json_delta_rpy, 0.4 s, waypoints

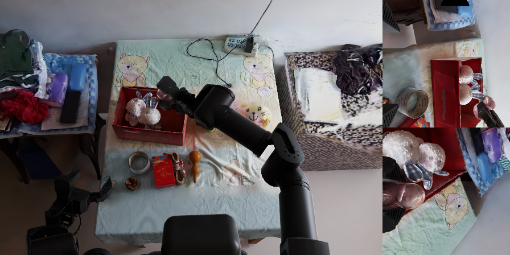R 666 82 149, 53 42 -74, 75 -63 18, 37. L 370 332 134, 76 -25 -60, -29 -96 3, 108. Camera -3 18 1280, 43 -2 -90, -4 -100 1

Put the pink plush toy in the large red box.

{"right": {"position": {"x": -3.9, "y": 4.1, "z": -78.0}, "rotation": {"roll": -0.3, "pitch": 0.6, "yaw": 0.2}, "grip": 0.29}}
